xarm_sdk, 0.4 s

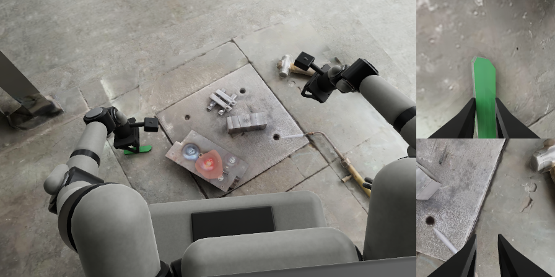R 504 -284 136, 26 28 -92, 73 -68 0, 21. L 415 267 14, -27 -21 -94, -96 -2 28, 20. Camera 28 69 985, 38 -4 -92, -10 -100 0
right.set_servo_cartesian([504.0, -284.3, 135.9, 179.9, -22.7, 47.0])
right.set_gripper_position(198)
left.set_servo_cartesian([415.3, 267.5, 14.2, 163.3, -11.3, -85.3])
left.set_gripper_position(185)

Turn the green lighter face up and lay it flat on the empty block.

right.set_servo_cartesian([503.9, -284.5, 135.8, 179.8, -22.7, 47.0])
right.set_gripper_position(209)
left.set_servo_cartesian([413.8, 264.4, 16.3, 170.1, -11.9, -86.8])
left.set_gripper_position(81)
